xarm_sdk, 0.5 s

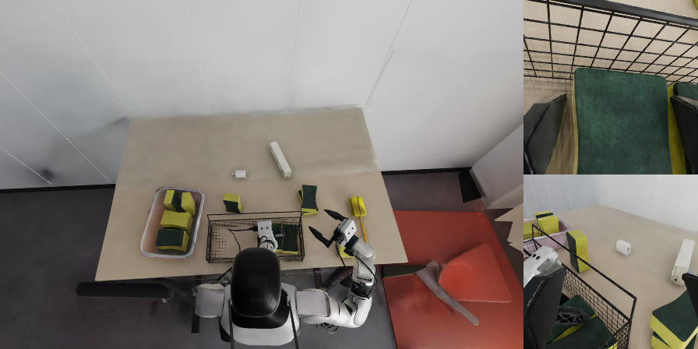R 267 -187 217, 62 78 -8, 78 -62 1, 79. L 292 -33 37, 77 -14 -62, 2 -97 24, 68. Camera -82 -21 1110, 50 3 -86, 3 -100 -2
right.set_servo_cartesian([266.7, -186.9, 217.3, 175.1, -85.7, 56.3])
right.set_gripper_position(835)
left.set_servo_cartesian([292.1, -33.1, 36.6, 158.7, -48.3, 17.5])
left.set_gripper_position(722)

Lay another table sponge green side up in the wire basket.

right.set_servo_cartesian([266.8, -187.0, 217.2, 174.8, -85.7, 56.5])
right.set_gripper_position(849)
left.set_servo_cartesian([291.1, -31.4, 39.3, 157.6, -48.5, 17.7])
left.set_gripper_position(739)
